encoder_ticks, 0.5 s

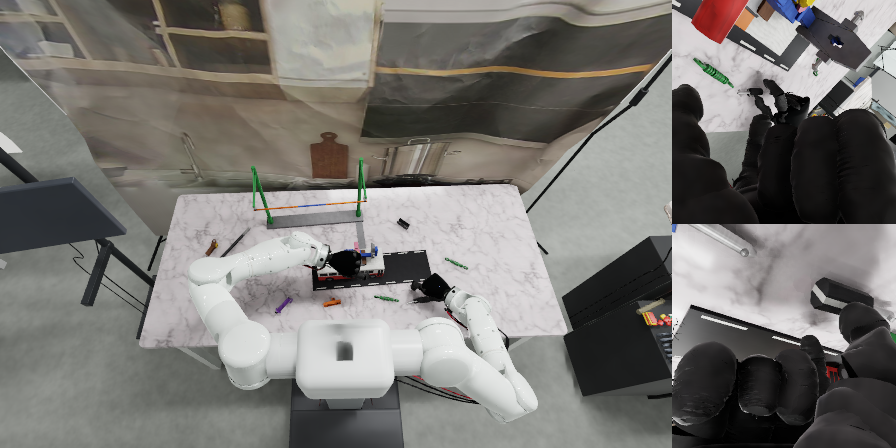R joints -117 -45 92 -91 -65 -37 -11, 317 -290 28, -15 58 -80, -97 -23 1, 30, tips -1 -142 199, -8 -168 189, -12 -132 120, 20 -127 119, 24 -145 107. L joints 19 -52 11 -91 84 -21 39, 359 -58 162, -4 -30 -95, -5 -95 30, 48, tips -25 128 213, -16 181 199, -15 134 118, 3 130 110, 11 131 104. Camera -185 2 1382, 52 1 -85, -2 -100 -2
712,1538,3096,1013,1312,1629,1921,30,-1,-142,199,-8,-168,189,-12,-132,120,20,-127,119,24,-145,107,2263,1454,2177,1010,3007,1805,2489,48,-25,128,213,-16,181,199,-15,134,118,3,130,110,11,131,104

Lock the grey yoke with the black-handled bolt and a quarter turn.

683,1547,3116,988,1324,1630,1932,30,0,-141,199,-8,-168,189,-12,-132,120,20,-127,119,24,-145,107,2263,1454,2177,1010,3007,1805,2489,50,-25,128,213,-16,180,199,-15,134,118,3,130,109,11,131,104
